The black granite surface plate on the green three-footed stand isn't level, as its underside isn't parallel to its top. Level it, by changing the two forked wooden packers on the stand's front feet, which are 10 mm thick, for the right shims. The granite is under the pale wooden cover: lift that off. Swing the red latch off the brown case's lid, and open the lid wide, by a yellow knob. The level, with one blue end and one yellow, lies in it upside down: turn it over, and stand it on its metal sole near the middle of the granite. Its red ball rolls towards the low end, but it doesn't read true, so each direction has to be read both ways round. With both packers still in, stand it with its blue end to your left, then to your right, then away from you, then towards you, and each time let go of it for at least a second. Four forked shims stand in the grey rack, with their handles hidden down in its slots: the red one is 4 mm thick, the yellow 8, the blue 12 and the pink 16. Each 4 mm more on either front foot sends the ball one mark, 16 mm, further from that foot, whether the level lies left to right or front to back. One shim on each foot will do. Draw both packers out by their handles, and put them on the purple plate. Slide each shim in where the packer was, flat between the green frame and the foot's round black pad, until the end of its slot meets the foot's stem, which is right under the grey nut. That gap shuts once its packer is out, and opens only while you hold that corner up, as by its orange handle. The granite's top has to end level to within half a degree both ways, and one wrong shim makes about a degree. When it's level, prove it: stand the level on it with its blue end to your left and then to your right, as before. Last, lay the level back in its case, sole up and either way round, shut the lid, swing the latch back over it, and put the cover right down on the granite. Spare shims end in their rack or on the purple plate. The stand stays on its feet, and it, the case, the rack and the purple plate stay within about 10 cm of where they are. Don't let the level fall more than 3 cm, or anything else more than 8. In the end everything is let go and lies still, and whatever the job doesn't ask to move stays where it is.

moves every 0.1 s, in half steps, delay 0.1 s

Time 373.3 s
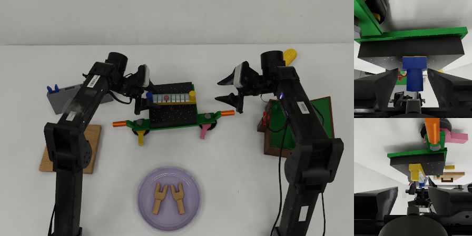C562 R524683376418554516480499402053 L479702379576565501499499600053

R428522500492472484500 L454450491
R455518496493480488500 L465462490
R474516493494488492500 L475476489
R491508492493494495500 L490490490
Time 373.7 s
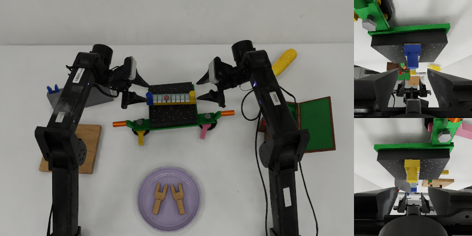C562 R512686377421561503494498400053 L471694379576565502499498600053

R498504494 L498496491
R502504493 L502498493
R502506496 L503498495
R502504496 L505498496
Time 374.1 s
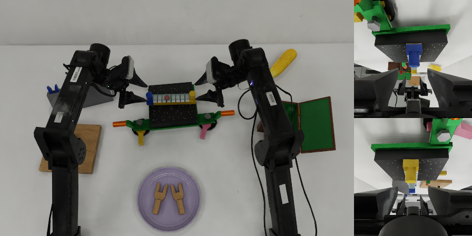C562 R512686377421562502495497400053 L470694378576565501499499600053

R500504497 L505498496
R500504497 L502500496
hold
hold
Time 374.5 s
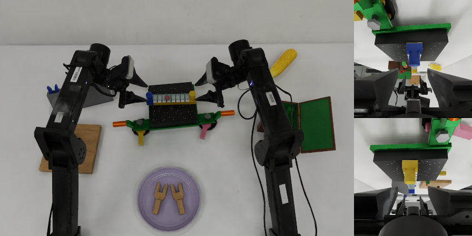C562 R512686376421562501495496400053 L470694378576564500500500600053

hold
hold
R491506502
R483514504
R465528508
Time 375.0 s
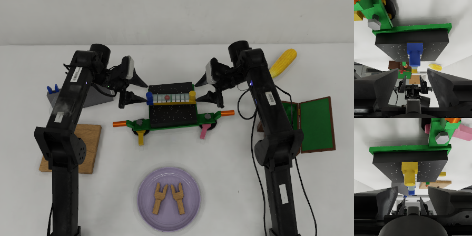C562 R511688377421562501495495400053 L471694378577564500500500600053

R451538509503498500500
R449538511
R455538511
R468536508
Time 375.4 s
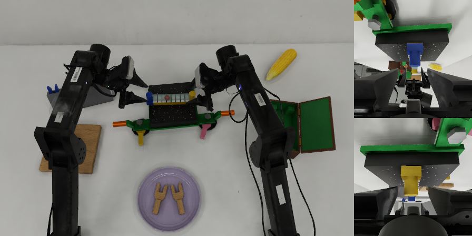C562 R503694377421562500497496400053 L471694378577564500500500600053

R478526508
R487514506
R494508505
R497506503500500500460
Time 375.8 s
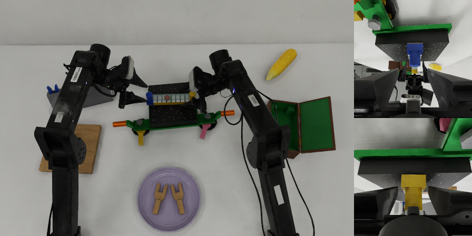C562 R499699378421562500497496400053 L470694378577564500500500600053

R497502503500500500460
R498502501500500500460
R498502501500500500469
R498502501500500500469
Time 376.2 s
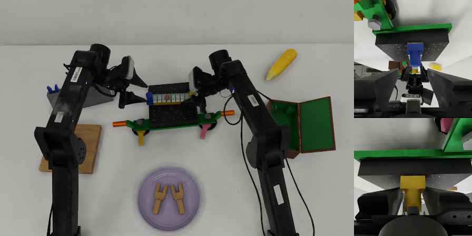C562 R499699378421562500497496400032 L471694378577564500500500600053

R498500501500500500469
R500496500
R500492500
R500484497500510500490
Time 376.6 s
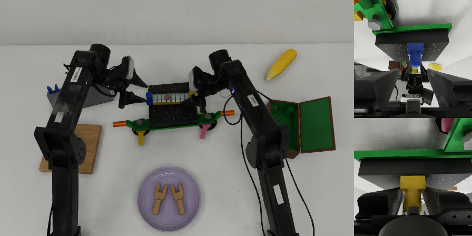C562 R499699378421562500497496400032 L471694378577564500500500600053

R499478493500520500490
R498476491501536502490
R495474494504546502490
R493474498505554503490
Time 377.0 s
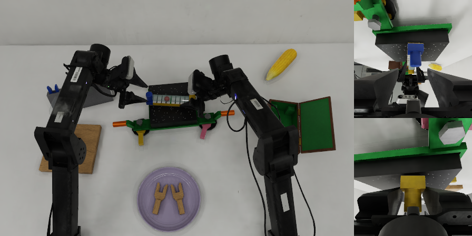C562 R499699374423563510482494402032 L471694378577564500500500600053

R490476500507558505490
R487474503507562505490
R488474505507566505490
R488476505508566506490
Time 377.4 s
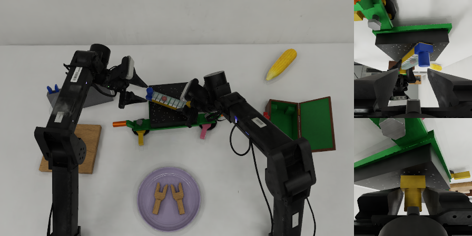C562 R498699370432564535450495413032 L471694378577564500500500600053

R488476505508566506490
R489480506508564506490
R494484508507560505490
R500488510507546505490
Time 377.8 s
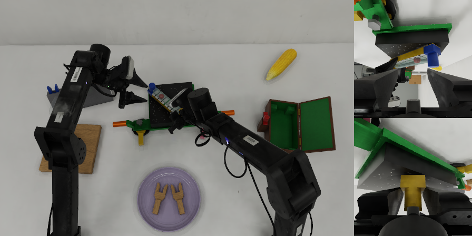C562 R494699366450564558423496437032 L471694378577564500500500600053

R505494512507532505490
R503496510507518505490
R502498509505508503490
R504498507504504502523 L502494499500492500500
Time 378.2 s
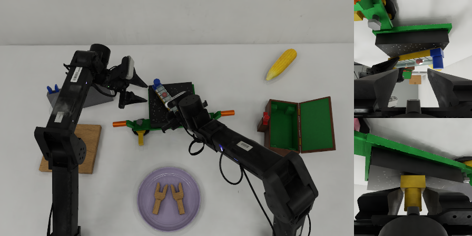C562 R494699366459562567413496451032 L471694378577564500500500600053

R502498506503504500523 L503488497500484500500
R501498504503502500519 L507474496504466499500
R502492506 L511468494506452501500
R504482499 L515472490506442501500
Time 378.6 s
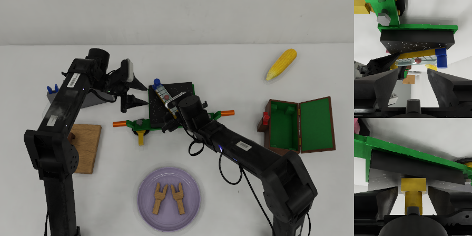C562 R494700366460562567413496452053 L471692374575565512483502599053

R509474492 L518480488504436499500
R521450475 L519490482502432499500
R529432460 L519488482504430499500
R550422464505490503500 L516486482506430498500
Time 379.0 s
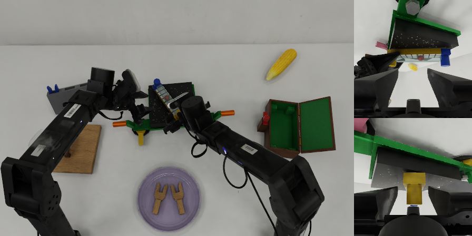C562 R497693362460561568413496451053 L474691366564566538448502585053

R568424472507480505500 L515484480505430496500
R594446498508466506500 L512484480505428496500
R608464515509456508500 L513486479505428496500
R618484524512448508500 L517486489506428495500
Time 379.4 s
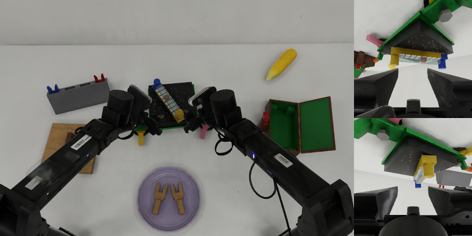C562 R515683362446557562422494438053 L477691357543567561419500558053

R618488524513444510500 L520486499506428495500
R610488523515444511500 L527484511506426495500
R606490519515446511500 L531486519505426496500
R573492507510458510500 L531486519505426496500
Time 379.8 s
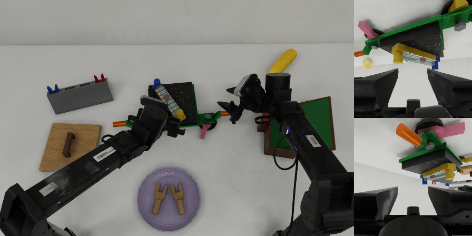C562 R537682369428550548441494419053 L483691355520566572404499527053

R547494497508468506500 L528488516505426496500
R515492493505480503500 L526492512506428498500
R502492490503490503500 L522498511504428499500
R498492494 L511508507504432502500
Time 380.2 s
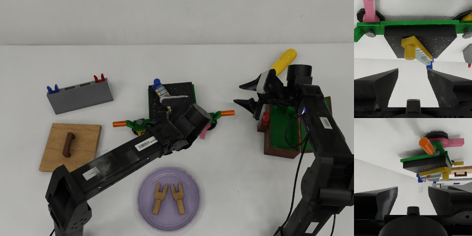C562 R546682370419546537456495411053 L494690356486566574402501481053

R497492497 L500518500504436502500
R497492497 L489516499505452503500
R497494497 L483512498507466505500
R497496497 L487498503508480504500
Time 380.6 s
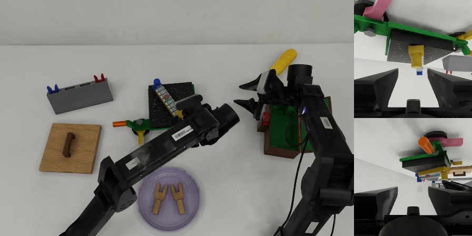C562 R546681370419545537456495410053 L495695355465567565412500453053

R499496498 L490492503508490504500
L491490505508496504500
L494488508508498504500
L495488507508498504500
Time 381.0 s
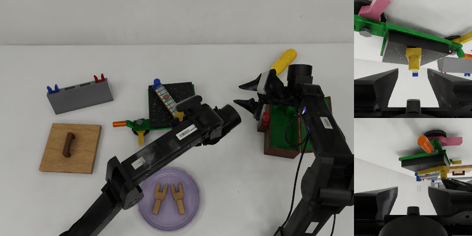C562 R546681370418545537457495410053 L495696354463567564413499450053

L495484507510498502500
L497490505507498502500
L498494504
L498496501
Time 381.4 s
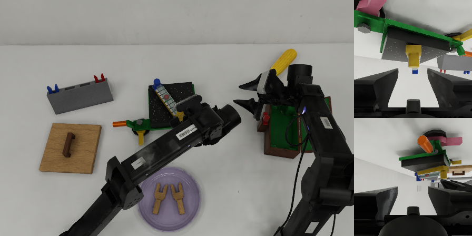C562 R546681370418545537457495410053 L494694355461565566414500450053

hold
hold
hold
hold
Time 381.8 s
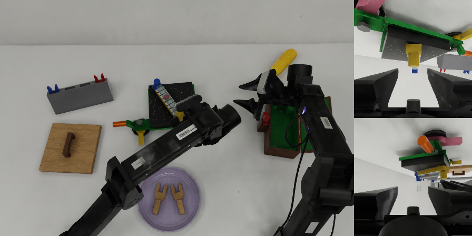C562 R546681370418545537457495410053 L494694355461564566414500449053

L496508508
L491514515498498501500
L481530531500496503500
L473546540498494504500
L473552540
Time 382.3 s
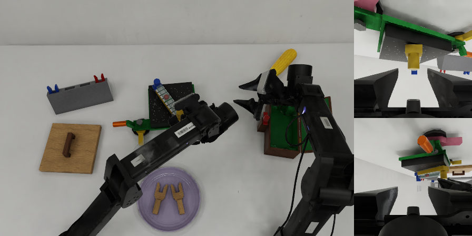C562 R546681370418545537457495410053 L492697359460564566415500447053

L478548536
L489536527
L495520519
L499512511
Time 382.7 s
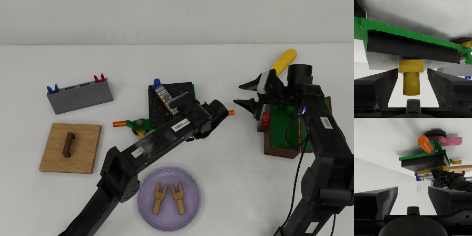C562 R546681370418545537457495410053 L487706364457563564416498446053

L501510507
L501506504497500500460
L500504500497500500460
L500506500497500500461
